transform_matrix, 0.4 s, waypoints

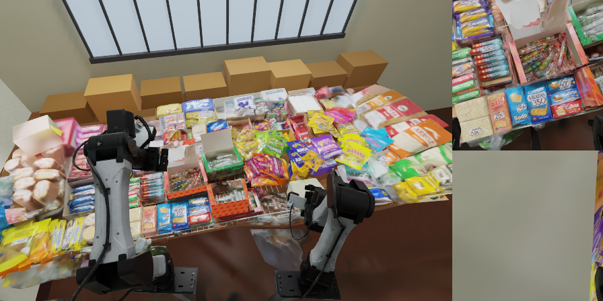R 359 -337 60, 77 -19 -61, 61 -5 79, 97. L 277 282 416, 49 0 -87, 0 -100 0, 98. Camera -122 31 971, 63 2 -78, 3 -100 0
right matrix: 0.183 0.611 0.770 0.359 0.980 -0.050 -0.193 -0.337 -0.080 0.790 -0.608 0.060; gripper: 0.097
left matrix: 0.870 -0.004 0.493 0.277 -0.003 -1.000 -0.003 0.282 0.493 0.001 -0.870 0.416; gripper: 0.098

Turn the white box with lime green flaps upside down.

right matrix: 0.200 0.607 0.769 0.314 0.977 -0.069 -0.200 -0.343 -0.068 0.792 -0.607 0.083; gripper: 0.098
left matrix: 0.869 -0.004 0.494 0.277 -0.003 -1.000 -0.003 0.282 0.494 0.002 -0.869 0.416
